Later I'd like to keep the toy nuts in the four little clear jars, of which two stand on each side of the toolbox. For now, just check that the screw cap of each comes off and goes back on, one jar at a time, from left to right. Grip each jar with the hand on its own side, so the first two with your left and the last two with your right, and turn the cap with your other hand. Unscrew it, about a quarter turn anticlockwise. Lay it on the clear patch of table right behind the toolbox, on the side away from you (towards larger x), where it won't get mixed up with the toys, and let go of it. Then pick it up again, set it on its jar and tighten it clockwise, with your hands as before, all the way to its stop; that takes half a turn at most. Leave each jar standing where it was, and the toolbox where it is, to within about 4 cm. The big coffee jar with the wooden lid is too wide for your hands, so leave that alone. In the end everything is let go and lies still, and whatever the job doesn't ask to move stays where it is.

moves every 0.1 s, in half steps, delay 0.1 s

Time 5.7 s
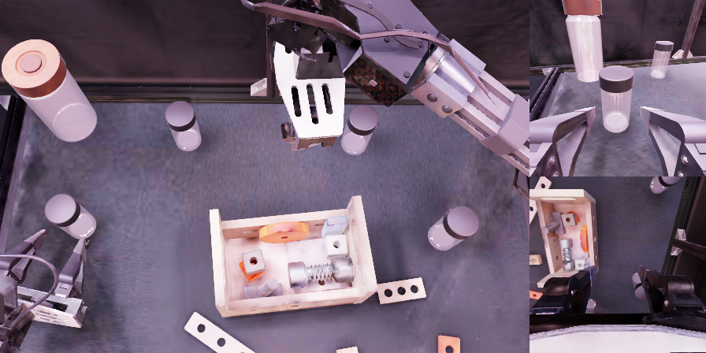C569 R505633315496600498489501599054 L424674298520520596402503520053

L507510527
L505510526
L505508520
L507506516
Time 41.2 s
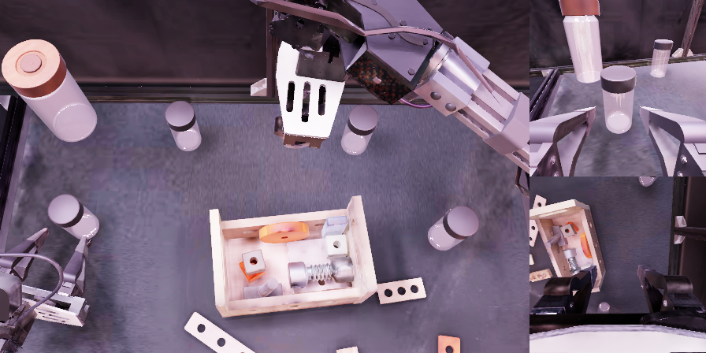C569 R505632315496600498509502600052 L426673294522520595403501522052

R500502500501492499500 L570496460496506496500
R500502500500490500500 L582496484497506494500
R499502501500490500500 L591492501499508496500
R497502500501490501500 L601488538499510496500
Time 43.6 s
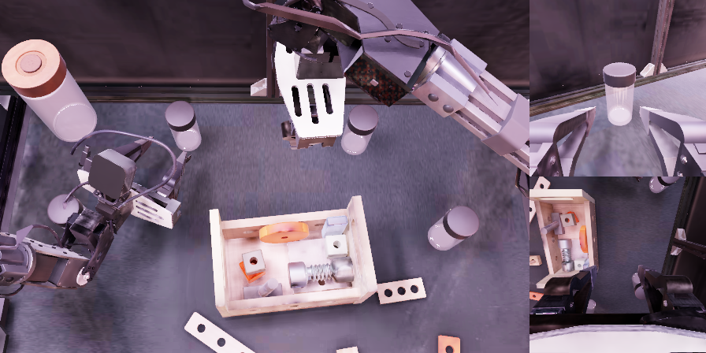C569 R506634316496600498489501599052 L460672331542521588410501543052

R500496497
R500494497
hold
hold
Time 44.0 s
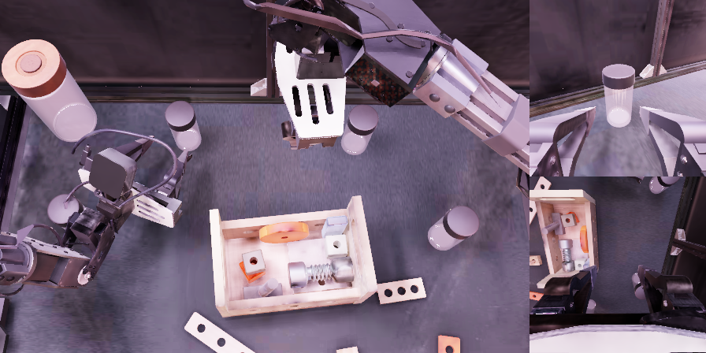C569 R505633315496600499489501599052 L460672331542521588410502543052

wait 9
L508508520
L515514533
L514516534
L510516533
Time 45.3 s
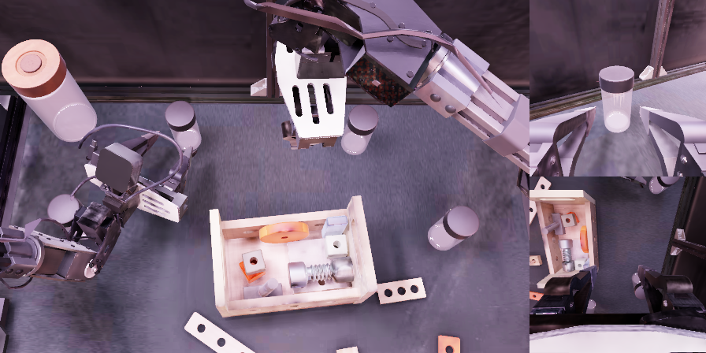C569 R506633315496600499489501599052 L462673334542520588410502543052

L510514527
L510512524
L507510521
L507508518
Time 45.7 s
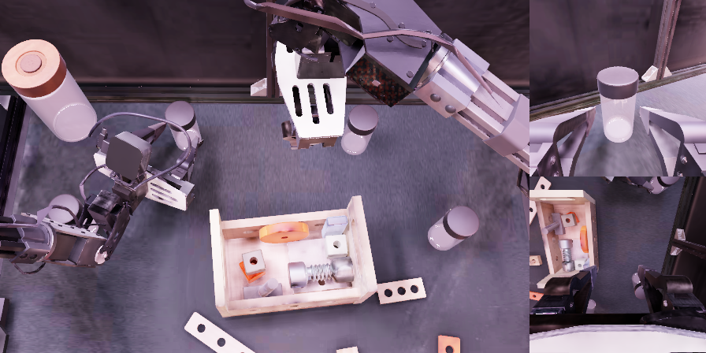C569 R506633315496600499489501599052 L464675339542520588410502543052

L505508517
L505508517
L505508517
L503504514
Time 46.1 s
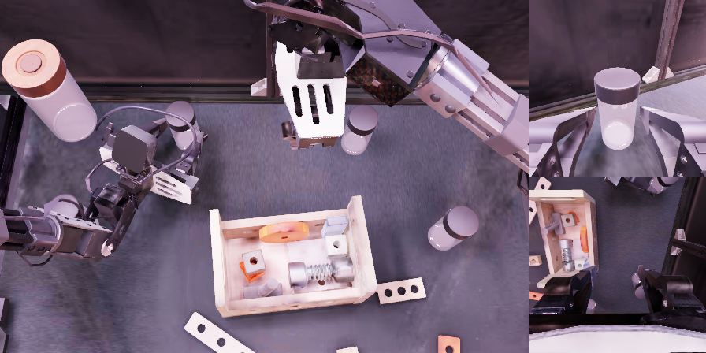C569 R506633315496600499489501599052 L465676342542520588410502543052

L501504507
L500502506
L499502504
hold
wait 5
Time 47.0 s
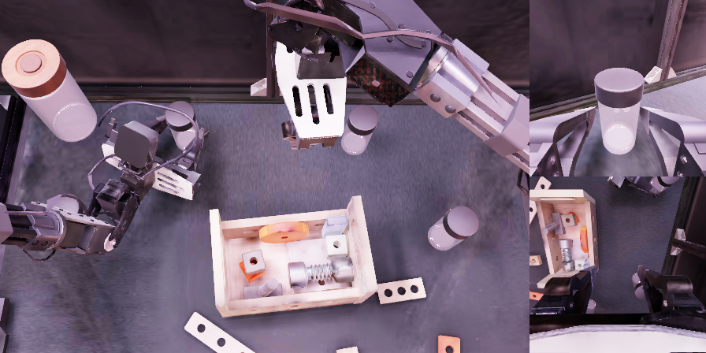C569 R506633315496600499489501599052 L465676343542521588410502543052

hold
L499500499500500500460
L499500499500500500460
L499500499500500500461
L500500500500500500465
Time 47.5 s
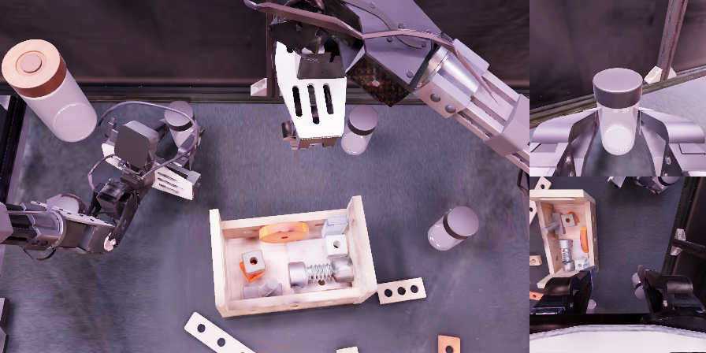C569 R506633315496600499489501599052 L465676343542521588410502543036

L499502499499500501465
L500502497500500500465
L500492497
L501484499
L517468497499502501490
L531456497499506501490
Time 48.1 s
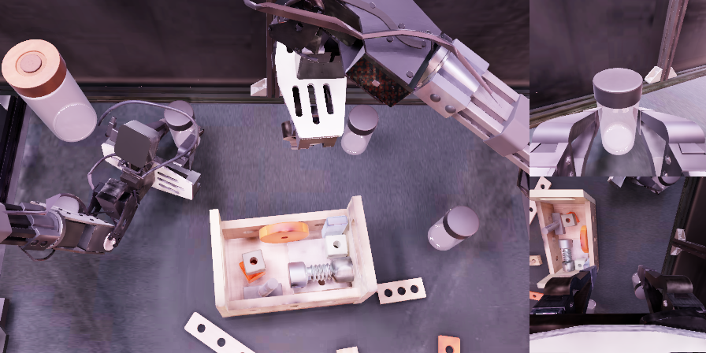C569 R506633315496600499489501599052 L465676343542522588409501542036

L561442496499510499490
L585436492500516497490
L608426478499520496490
L619420470499524496490
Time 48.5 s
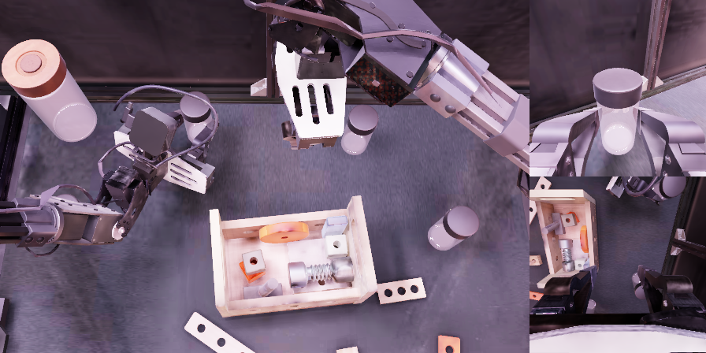C569 R506633315496600499489501599052 L474670343546525585412501547036

L621416452499528496490
L614420439500528497490
L598430432501526496490
L586436427503524494490
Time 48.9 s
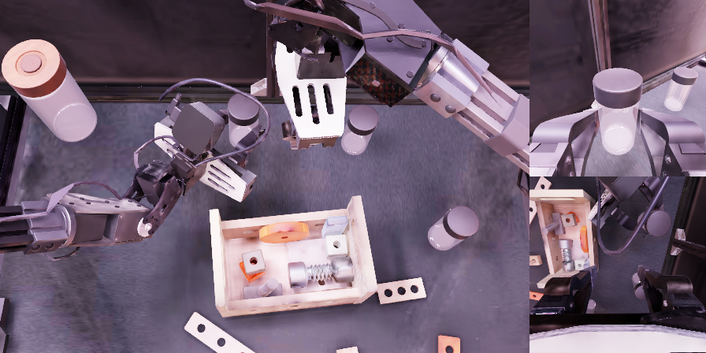C569 R506633315496600499489501599052 L495659334559527576421501561036

L567446434506520494490
L554452441506516494490
L544458454506512494490
L537458464506510494490
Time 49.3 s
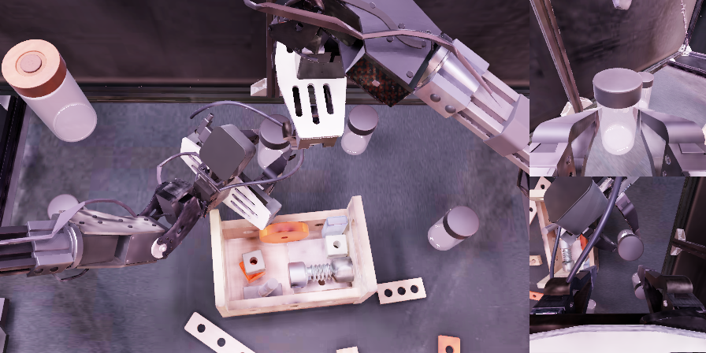C569 R506633315496600499489501599052 L504656324566527570428499569036

L526462478503506494490
L517466489503504494490
L513468493503502494490
L513468496503502494490
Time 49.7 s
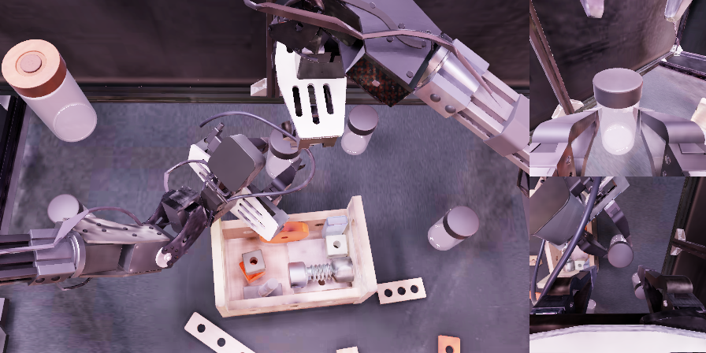C569 R506633315496600499489501599052 L506655322567527569429499570036

L511472494503502494490
L513468496503502492490
L511476494503502494490
L506486497
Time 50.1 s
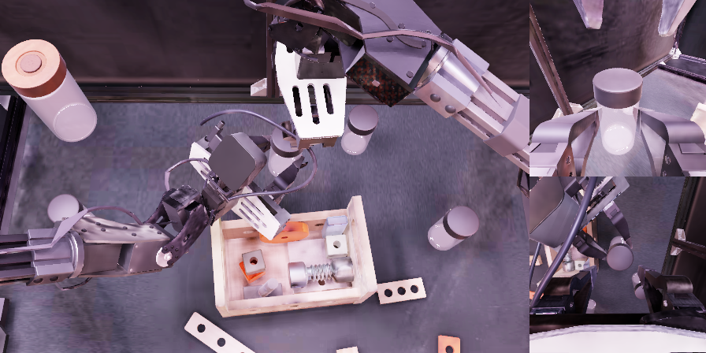C569 R506633315496600499489501599052 L507652322568525569429499571036

L503490500
L500496500
hold
hold
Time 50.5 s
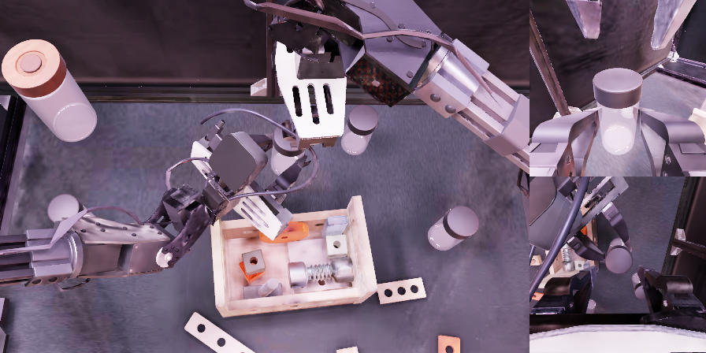C569 R506633315496600499489501599052 L507651321569524569429500571036

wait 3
R499516499
R499528499
R499532499
R500530497
R501522499
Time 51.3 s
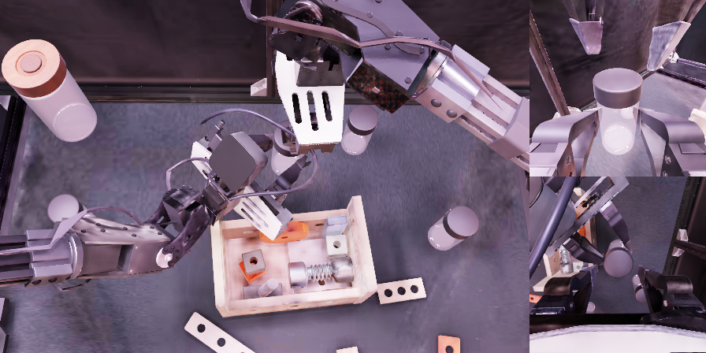C569 R506637315496600499489501599052 L507651321569524569429500571036

R499518499
R497516500
R497516500
R497516500
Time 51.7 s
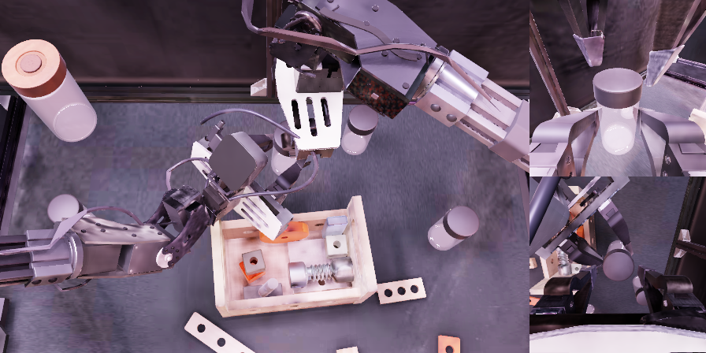C569 R505640315496600499489501599052 L507651321569524569429500571036

R497516500
R497516500
R499514499
R497510497
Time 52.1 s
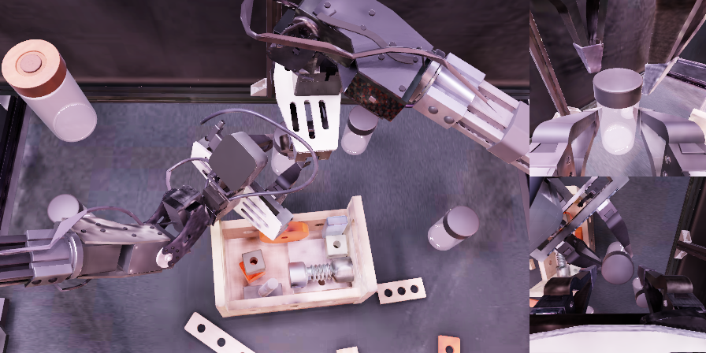C569 R505641316495600499489500599052 L507651321569524569429500571036

R499508499
R499506499
R499506499
R499508499
R500508497
R500506497
R499504499
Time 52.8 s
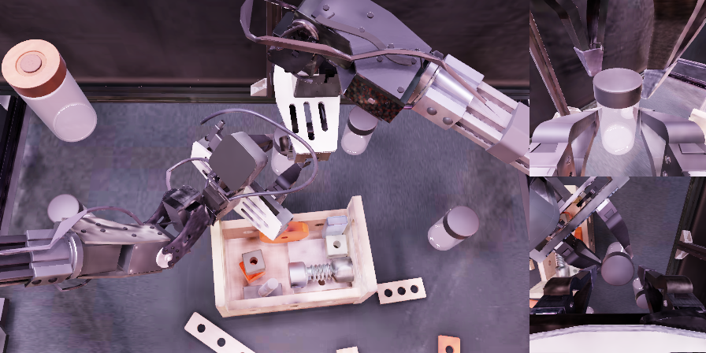C569 R505642315496600499489501599052 L507651321569524569429500571036

hold
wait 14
R500502500500498500460
R500502500501498499460
R500502500500500500460
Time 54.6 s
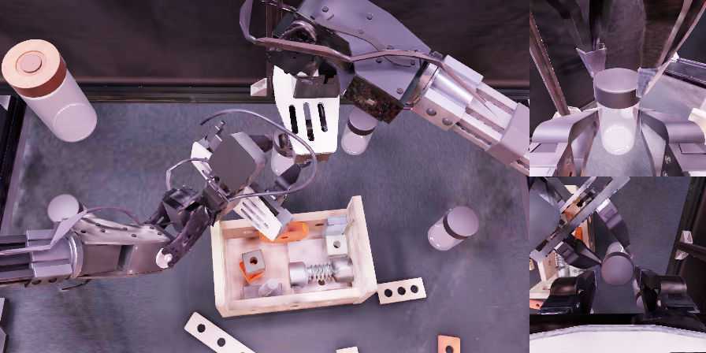C569 R505642315496600499489500599043 L507651321569524568430500571036

R500500500500500500460
R499500499500498500460
R499500499501464499490
R500500500503430500490
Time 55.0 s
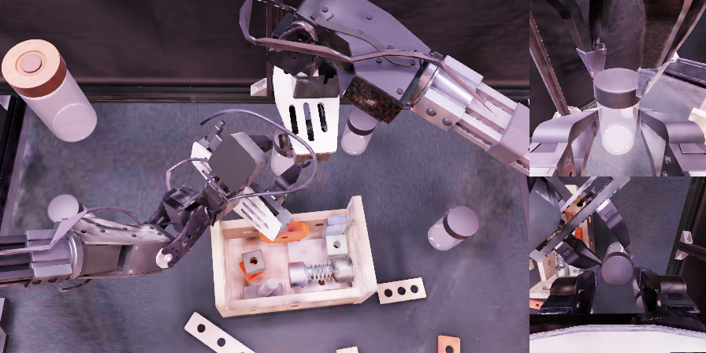C569 R505642315496600499481500598043 L507651321569524568430500571036

R499498499504414499490
R499500501504412499490
R499498501506410500490 L501496501
R500498503504410501490 L500498503
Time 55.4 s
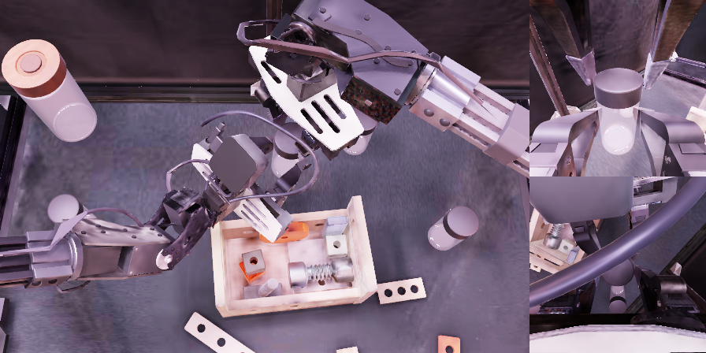C569 R506642314497600499430499572043 L507651321569524568430500571036

R500498503504410501490 L500496503
R500498503504410501490 L500496503
R499496504504412501490
R499496504506412500490 L499498504
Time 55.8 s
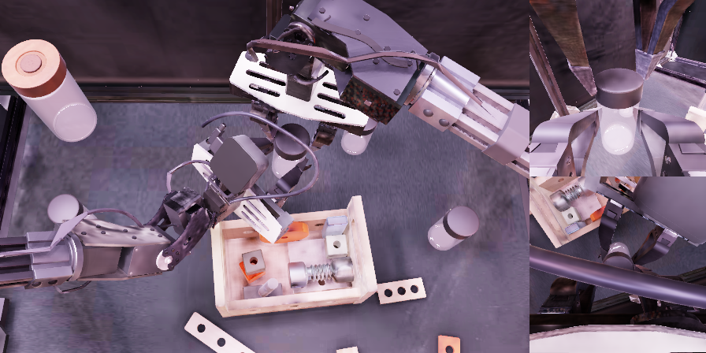C569 R507643314497600498402497519043 L508651320569524568430500571036

R499490504503446500490 L499496504
R499484504503478500490 L499496504
R497474506 L499498504
R499468507 L499500504
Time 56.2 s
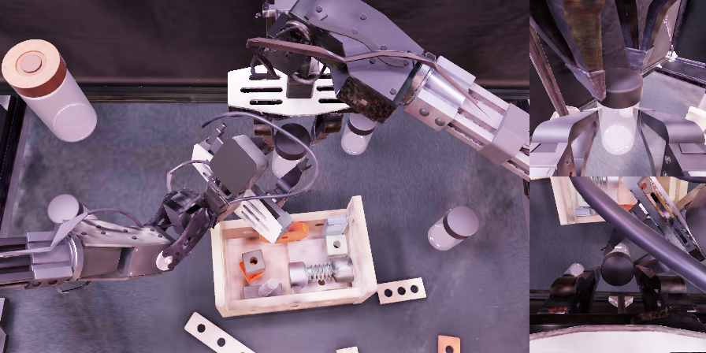C569 R507642314498600498400498495043 L508651320569524568430500571036

R500462506 L499498504
R499458504
R513456507504500504490 L489498494
R525454509506500506490 L483500480501500501490
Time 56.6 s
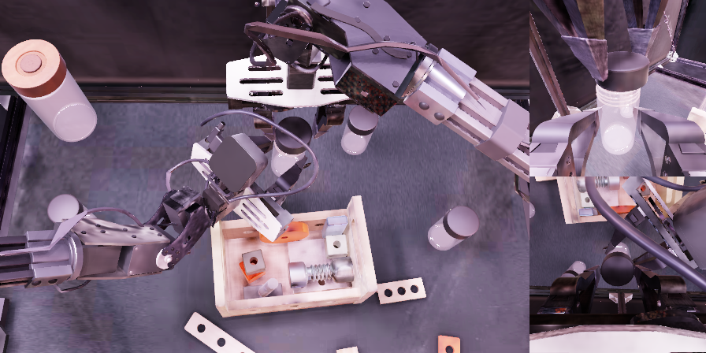C569 R508637314499600498400499494043 L507651322569523569429500570036

R535460516508500509490 L478494463
R542466520508502509490 L475494454503502503490
R539488526508502509490 L481490443503504503490
R536510529508502506490 L482486442503506503490
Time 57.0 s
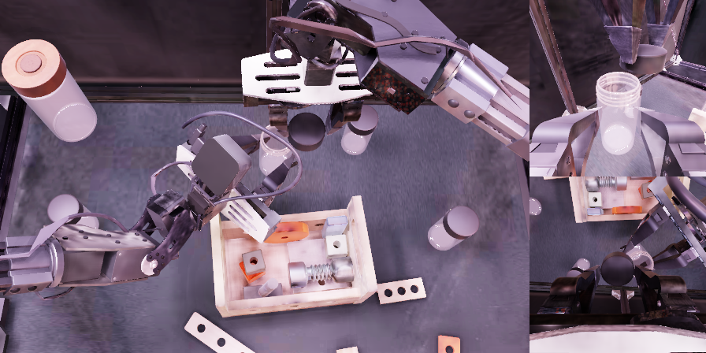C569 R513635315496600501400496493043 L502648318567522571427500569036

R521548521507500504490 L487484432503506503490
R508574511506496503490 L487484426501506501490
R497594506506494503490 L492500421499506504490
R486604500504492501490 L497508422499506504490
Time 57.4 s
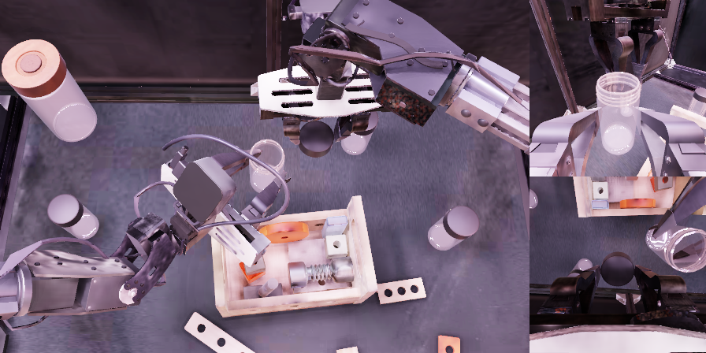C569 R515650316497600502401497490043 L500642309568520571428500569036

R473606495503490500490 L498512435497504506490
R466614491500486497490 L501516443497506506490
R466608494499486496490 L503514455497504506490
R469596494499488496490 L502518462497504506490
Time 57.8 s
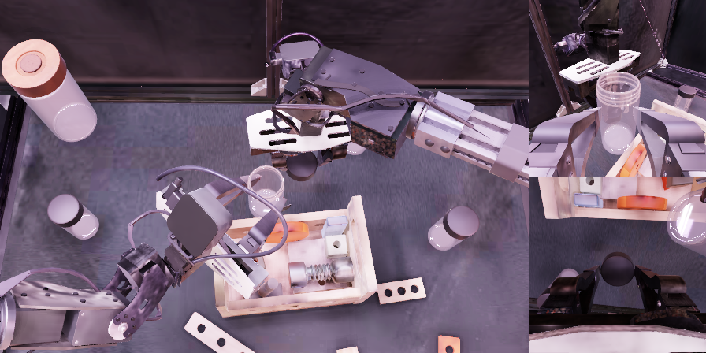C569 R511666315498600502401498484043 L500641302568521570428501570036

R473580498497490497490 L503516463497504506490
R475566503499490499490 L506512466499506504490
R477546505500492500490 L506512469500506506490
R479534507500494500490 L506512472500504506490
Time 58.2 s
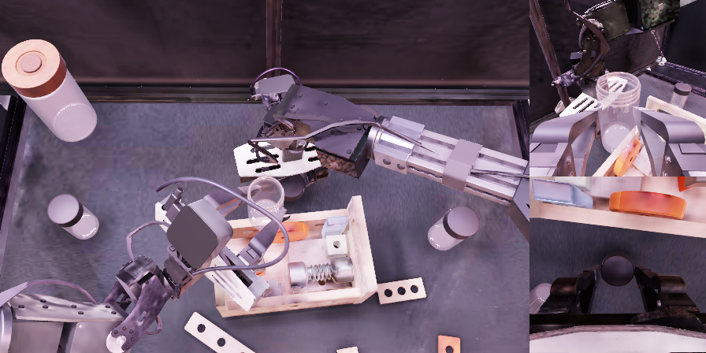C569 R508683314503600499403502476043 L500641299568522570428501569036

R486520506 L506512475500504506490
R491510506 L507512479501506504490
R493504507 L507510482500506503490
R491504506 L507510482500506503490
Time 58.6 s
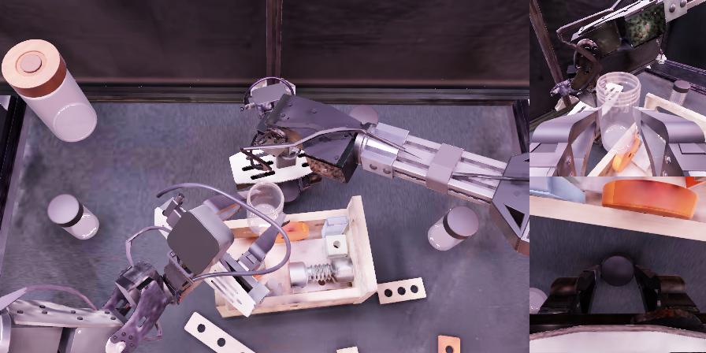C569 R507687314502600499403502475043 L499642298567523570428501569036

R493508504 L507508485
R493508504 L507508485
R493508504 L504510487
R491506506 L504508493
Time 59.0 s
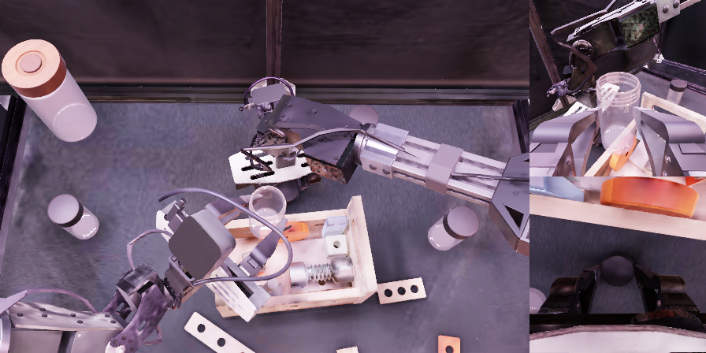C569 R507687314502600499403502475043 L500642297568523569429501570036

R493506507 L501508496
R493508504 L500504500
R493506504
R493506504
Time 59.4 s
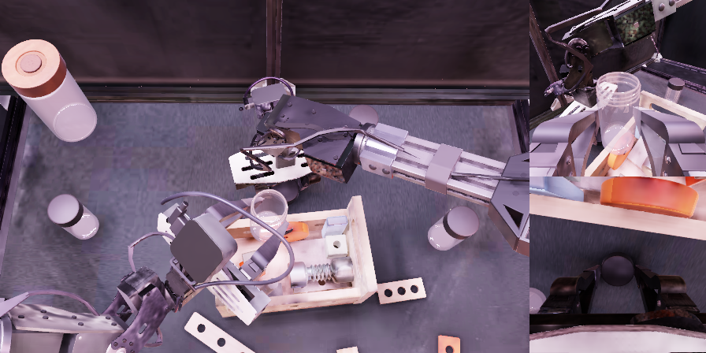C569 R507687314503600499403502475043 L501643296569524568430500571036

R493506504
R493506504
R493506504
R493508504
R493506504
R494506506
R493506504
R493506504500500503514
R494506506500500503510
R493506504500500503509
R494494506
R496492507
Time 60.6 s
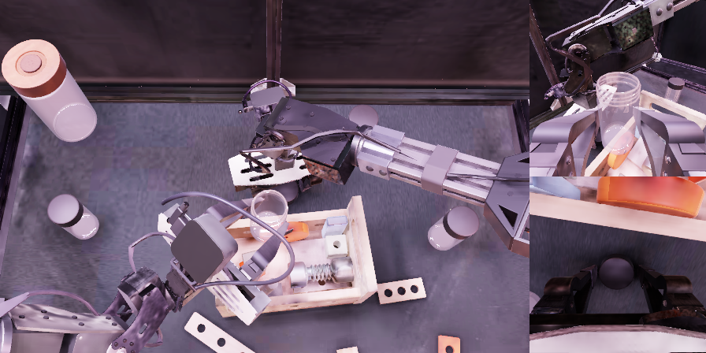C569 R506689314502600498403502475052 L501643296569524568430500571036

R497492506
R499494504
R504482501503502503500
R508468500
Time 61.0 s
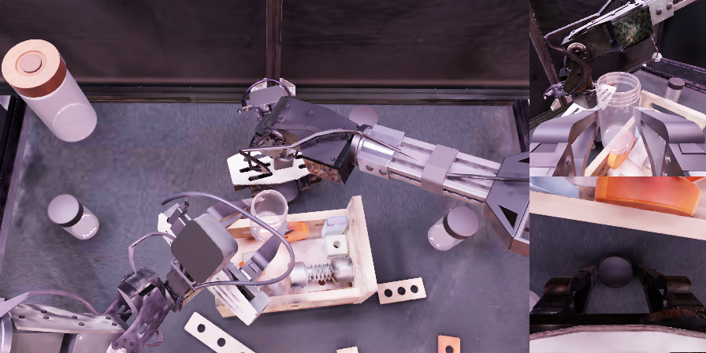C569 R506689314501600499403501474052 L501643296569524568430500571036

R507458501504500507500
R504452504504500507500
R501454504504502507500
R500454506504502507500
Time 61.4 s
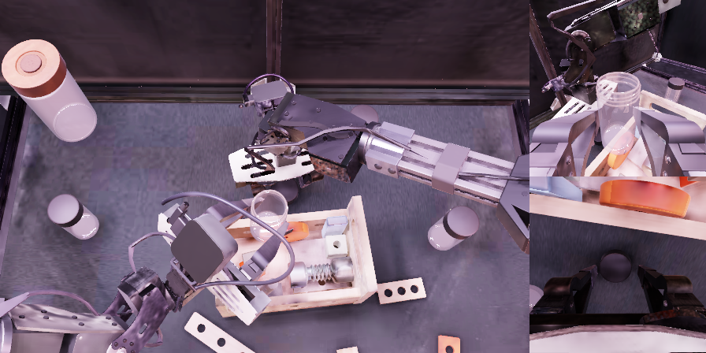C569 R505684314499600500403499474052 L501643296569524568430500571036

R503464503504502504500
R504476501
R506484500
R507486501
